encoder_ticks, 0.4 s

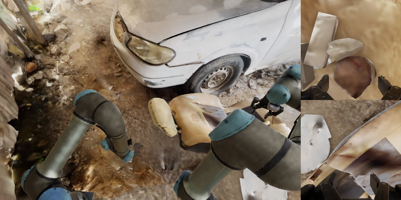R joints 46 -78 92 -104 -91 -17, 500 -631 422, 0 -1 -100, 44 90 0, 63. L joints 56 -29 119 -178 -87 -42, 463 200 -89, 0 7 -100, -16 98 7, 88. Camera -51 -57 1171, 63 4 -78, 7 -100 0
2570,1157,3090,863,1018,1850,63,2690,1716,3405,19,1056,1568,88

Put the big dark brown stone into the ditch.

2570,1157,3090,863,1018,1850,64,2691,1731,3398,10,1056,1569,88
